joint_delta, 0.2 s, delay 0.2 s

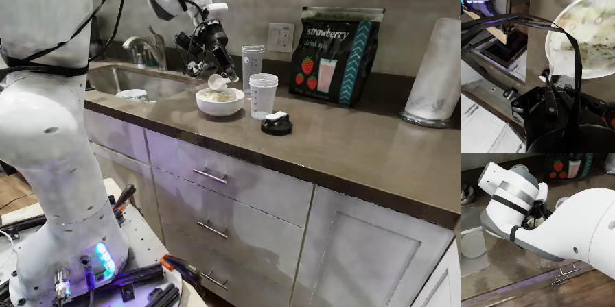R joints -15 18 52 -104 -45 82 99, 505 127 140, -4 -69 -72, 76 45 -47, 3. Camera -23 -498 352, 55 66 -51, 77 -64 0

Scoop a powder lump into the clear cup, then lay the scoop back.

R493474503520493489479497
